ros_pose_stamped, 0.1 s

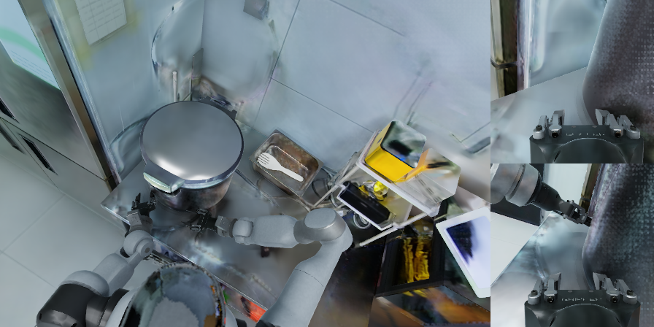R 409 104 51, 17 84 -51, 98 -8 20, 50. L 466 304 43, 84 31 -45, 44 -87 22, 49. Camera -5 -5 1189, 56 -6 -83, 20 -96 21
right_pose: {position: {x: 0.4089, y: 0.1038, z: 0.0513}, orientation: {x: -0.605, y: -0.623, z: -0.417, w: 0.267}}
right_gripper: {position: 0.0503}
left_pose: {position: {x: 0.4656, y: 0.3041, z: 0.0433}, orientation: {x: -0.814, y: -0.250, z: -0.523, w: 0.029}}
left_gripper: {position: 0.0494}

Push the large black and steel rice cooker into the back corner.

right_pose: {position: {x: 0.4177, y: 0.1050, z: 0.0545}, orientation: {x: -0.608, y: -0.619, z: -0.422, w: 0.261}}
right_gripper: {position: 0.0510}
left_pose: {position: {x: 0.4694, y: 0.2993, z: 0.0464}, orientation: {x: -0.815, y: -0.249, z: -0.523, w: 0.027}}
left_gripper: {position: 0.0506}
